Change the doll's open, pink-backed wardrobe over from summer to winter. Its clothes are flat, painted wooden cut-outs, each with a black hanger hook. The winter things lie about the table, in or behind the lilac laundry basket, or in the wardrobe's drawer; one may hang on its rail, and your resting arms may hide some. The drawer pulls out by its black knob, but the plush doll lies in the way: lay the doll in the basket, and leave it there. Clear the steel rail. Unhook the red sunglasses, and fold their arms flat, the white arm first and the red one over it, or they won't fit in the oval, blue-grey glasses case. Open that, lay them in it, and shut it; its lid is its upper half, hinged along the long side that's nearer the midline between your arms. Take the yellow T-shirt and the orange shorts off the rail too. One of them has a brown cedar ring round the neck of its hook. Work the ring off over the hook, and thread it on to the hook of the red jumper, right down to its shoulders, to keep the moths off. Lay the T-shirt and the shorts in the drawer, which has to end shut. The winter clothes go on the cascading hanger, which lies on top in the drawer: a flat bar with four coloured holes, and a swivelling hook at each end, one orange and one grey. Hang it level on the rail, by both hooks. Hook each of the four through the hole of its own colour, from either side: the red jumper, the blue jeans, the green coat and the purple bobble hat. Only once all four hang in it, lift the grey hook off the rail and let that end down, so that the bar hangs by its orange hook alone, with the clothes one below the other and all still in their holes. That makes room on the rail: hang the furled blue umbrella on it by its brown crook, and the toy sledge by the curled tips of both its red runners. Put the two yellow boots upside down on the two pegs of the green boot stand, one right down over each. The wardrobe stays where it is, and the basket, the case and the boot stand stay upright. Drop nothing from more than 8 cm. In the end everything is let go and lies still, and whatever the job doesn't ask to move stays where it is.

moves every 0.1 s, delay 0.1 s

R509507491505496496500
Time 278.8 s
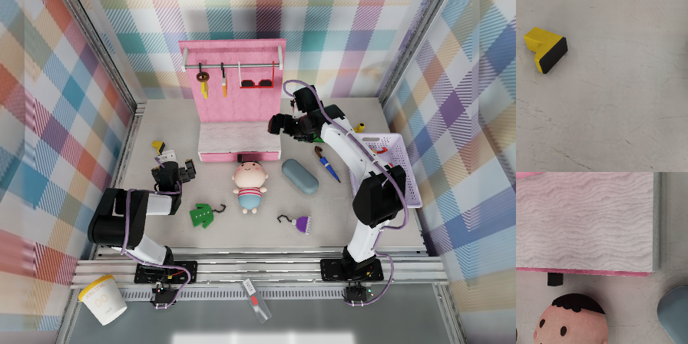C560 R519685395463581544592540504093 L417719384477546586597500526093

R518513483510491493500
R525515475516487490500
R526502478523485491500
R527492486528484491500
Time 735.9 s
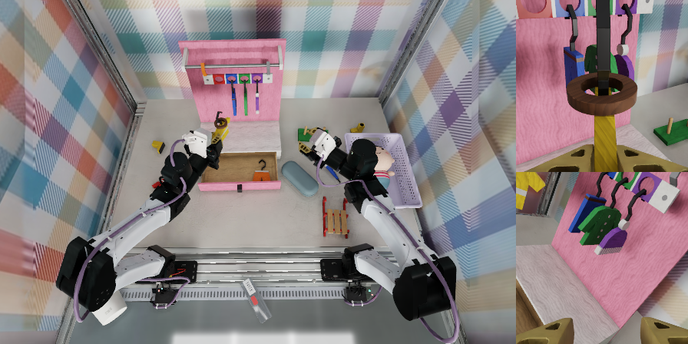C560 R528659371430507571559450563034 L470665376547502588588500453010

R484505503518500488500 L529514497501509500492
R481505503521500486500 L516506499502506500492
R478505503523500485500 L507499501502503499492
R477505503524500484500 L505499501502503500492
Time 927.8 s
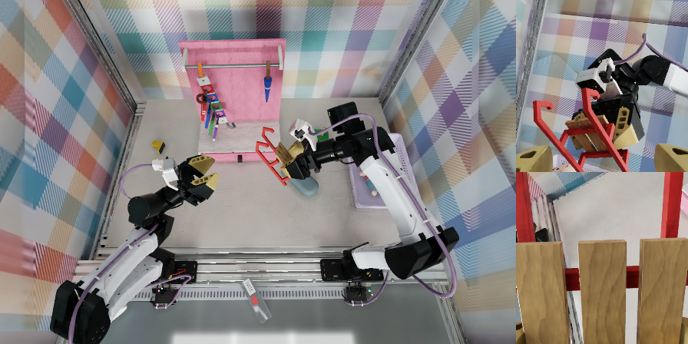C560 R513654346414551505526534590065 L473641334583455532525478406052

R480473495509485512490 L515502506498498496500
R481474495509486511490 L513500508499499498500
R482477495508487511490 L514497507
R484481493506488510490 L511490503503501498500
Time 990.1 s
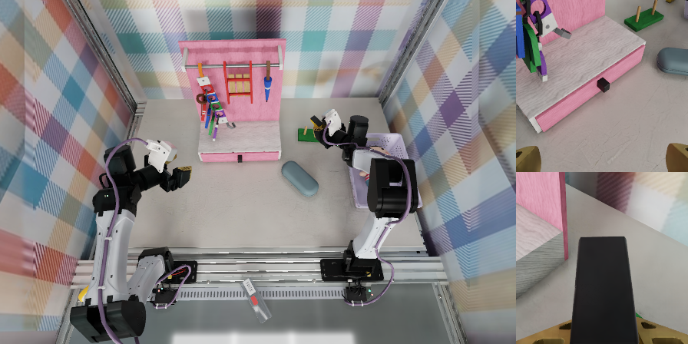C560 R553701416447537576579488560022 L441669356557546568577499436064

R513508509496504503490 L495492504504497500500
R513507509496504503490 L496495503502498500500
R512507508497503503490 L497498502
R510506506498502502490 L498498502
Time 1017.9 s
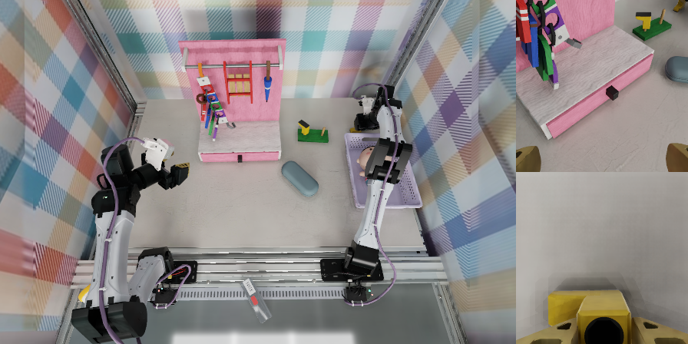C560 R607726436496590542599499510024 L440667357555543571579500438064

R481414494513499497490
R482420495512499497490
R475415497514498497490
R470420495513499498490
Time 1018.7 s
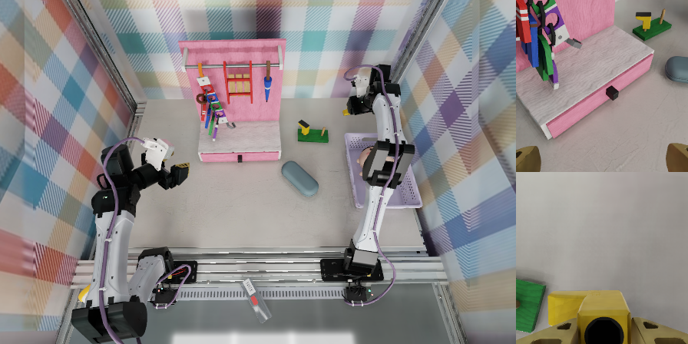C560 R589695434495583556598494518024 L440667357555543571579500438064

R476428486510501499490
R470417484512501498490
R478423487512501499490
R472419482513500499490
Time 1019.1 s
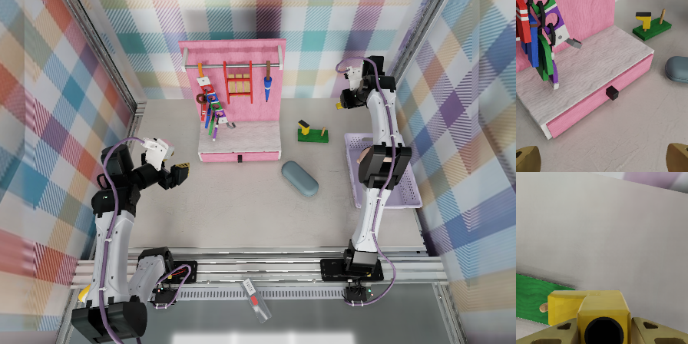C560 R580684433495581559598492520024 L440667357555543571579500438064

R471420478513501499490
R470429473513502500490
R469435469514502500490
R470442467514502501490
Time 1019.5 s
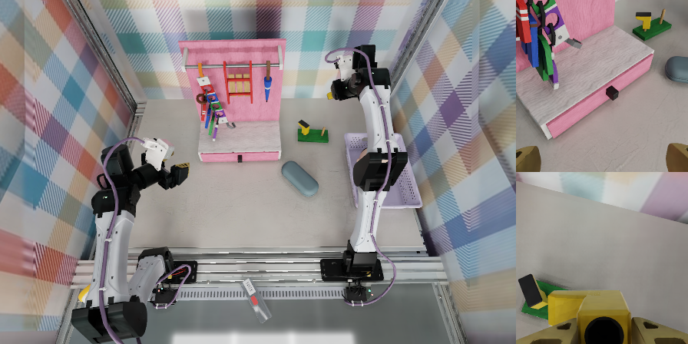C560 R567670429493576564597489523024 L440667357555543571579500438064

R483449480515503501490
R486461483516504502490
R485472481516504503490
R480477474517504503490
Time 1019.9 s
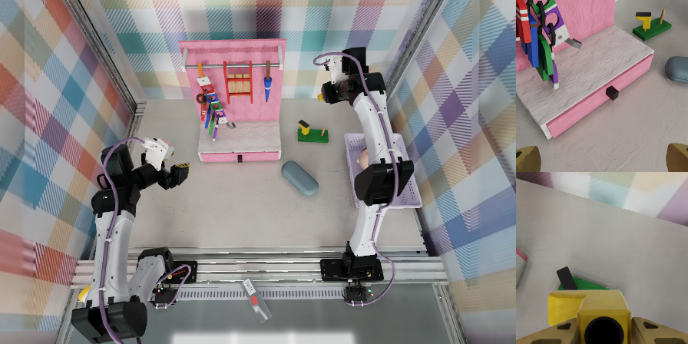C560 R557666419492574566596488525024 L440667357555543571579500438064

R482466483519503503490
R484464486521504505490
R488470486521506506490
R487483479519506506490
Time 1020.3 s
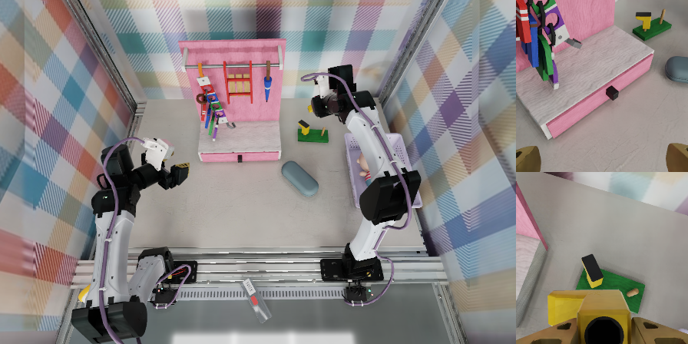C560 R549668411490571570596488526024 L440667357555543571579500438064

R490479485518505505490
R489477487519505506490
R491479487520506507490
R489486480519506507490
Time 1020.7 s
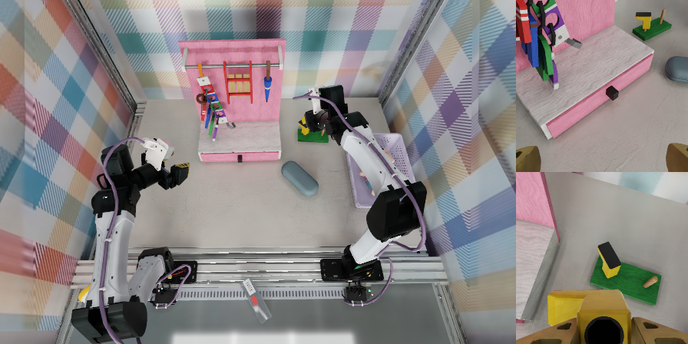C560 R543676402490566574596487524024 L440667357555543571579500438064

R491481486518505507490
R491479489519505507490
R491481488519506508490
R487488481518506508490
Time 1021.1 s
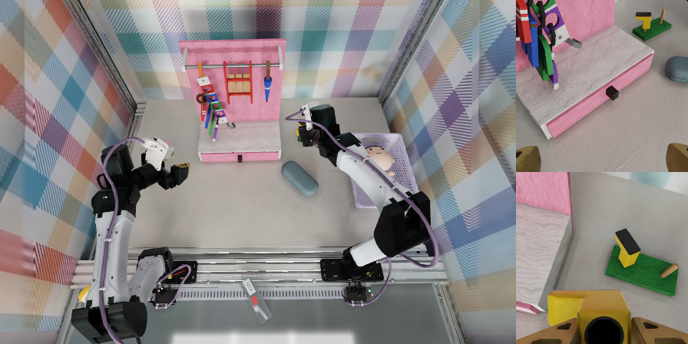C560 R538682394489562578596487523024 L440667357555543571579500438064

R490483486517506508490
R491482488517506509490
R491483488518507510490
R488489481518507510490
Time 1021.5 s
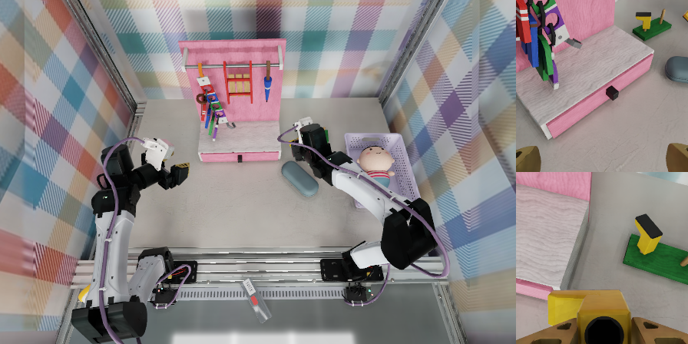C560 R532689387488558581597487523024 L440667357555543571579501438064

R491484487516506509490
R492484488517507510490
R491484488517508511490
R488490482517507511490
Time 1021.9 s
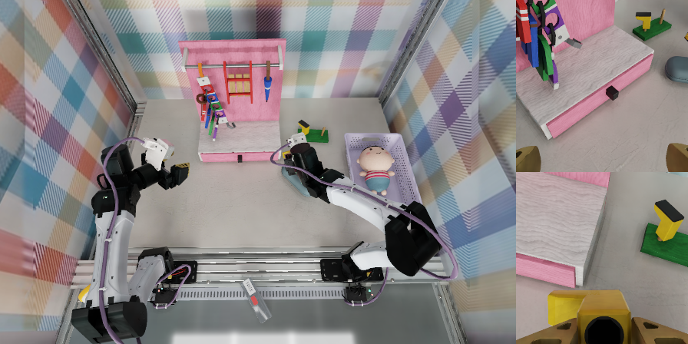C560 R527695380487554583597487523024 L440667357555543571579501438064

R490486487515506511490
R493485489516508512490
R491486488516509513490
R487494482515508512490
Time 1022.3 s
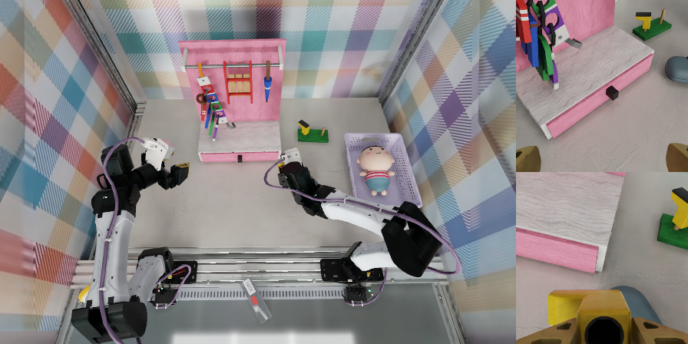C560 R521701371486547587597488522024 L440667357555543571579501438064

R491492488513507511490
R492496489513508511490
R491499487513509512490
R487504481512508512490
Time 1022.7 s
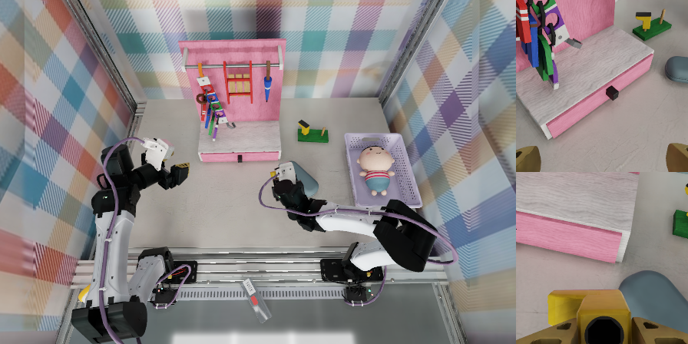C560 R516706363485540590597489521024 L440667357555543571579501438064

R491499486511507511490
R493497488511509513490
R491498486512509513490
R487506480511508513490
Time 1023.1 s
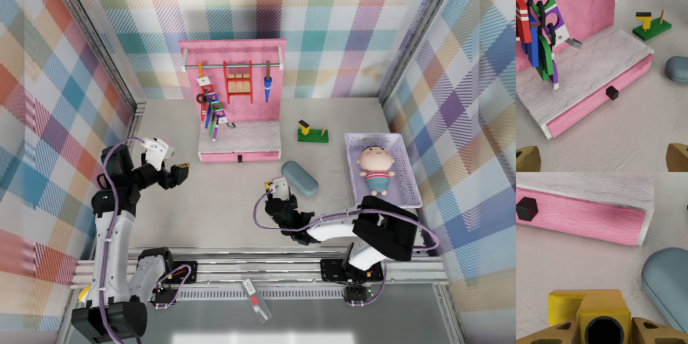C560 R511712357484536592597490521024 L440667357555543571579501438064

R492502485510508512490
R497501492509509512490
R500500497508509513490
R501504497507508511490
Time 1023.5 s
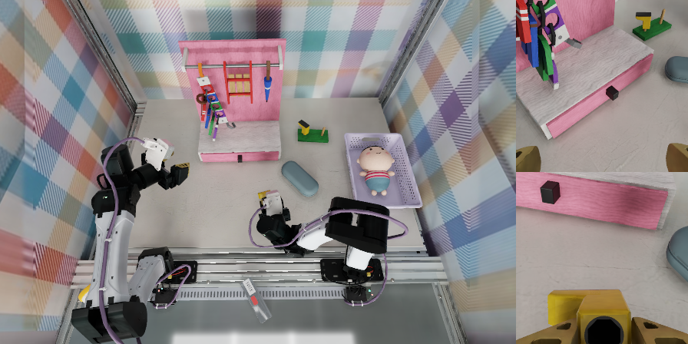C560 R506719350483530594597491520024 L440667357555543571579501438064

R501501498506506510490
R503498501506506509490
R504497503505506509490
R505498504504506508490
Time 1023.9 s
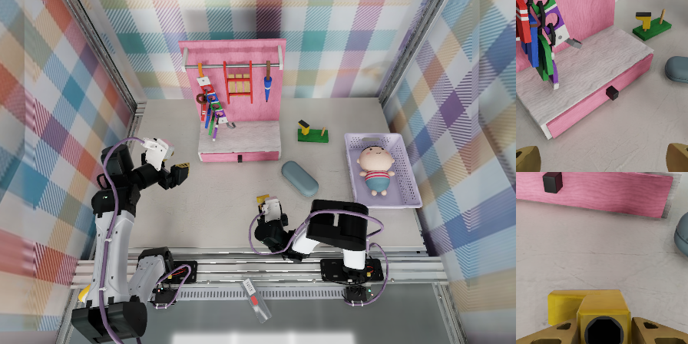C560 R505724348484528595598493519024 L440667357555543571579501438064

R505498504503505507490
R505497503503505507490
R505498503503505506490
R505499503503504506490
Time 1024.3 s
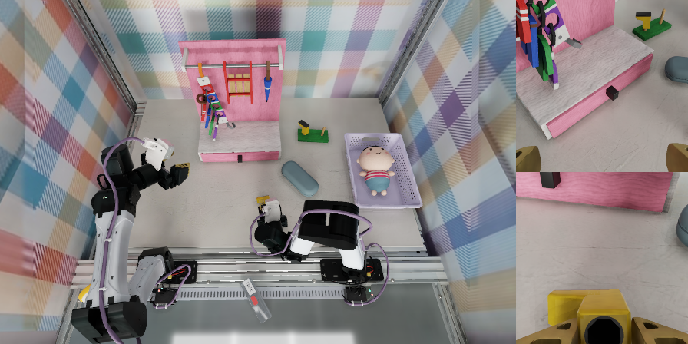C560 R505726348484527595598494518024 L440667357555543571579501438064

R505498503503504505490
R504494503503504505490
R504493503503504504490
R505493503503504504490
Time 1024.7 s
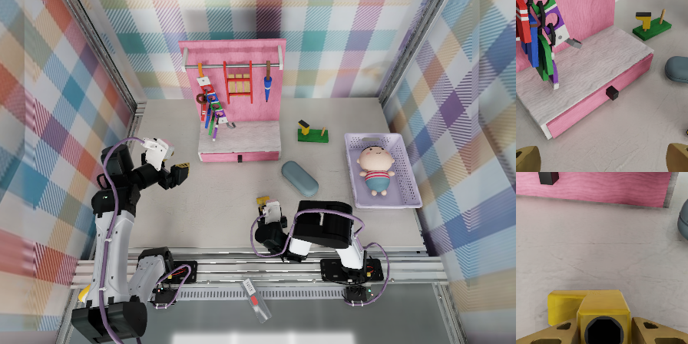C560 R505728348484526595598496517024 L440667357555543571579501438064

R505493503503504504490
R505493503502504503490
R505493503502504503490
R505493503502504503490
